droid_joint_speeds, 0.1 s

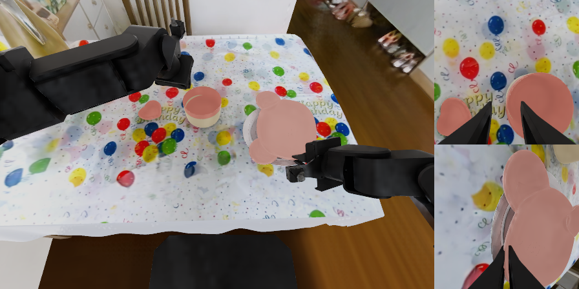R joints -2 38 16 -126 1 62 46, 422 -172 50, 53 35 -77, 79 13 60, 4. L joints 62 -33 -76 101 69 49 -63, 616 116 110, 41 -18 -90, -28 -96 6, 34. Torso joints 100. Base. Camera 215 25 473, 50 0 -86, 0 -100 0

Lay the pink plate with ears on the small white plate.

[0.01, 0.00, 0.00, 0.01, 0.01, 0.00, -0.02, 0.82, 0.00, 0.00, 0.00, 0.00, 0.00, 0.00, 0.00, 0.64, 0.000, 0.000, 0.000, 0.00]
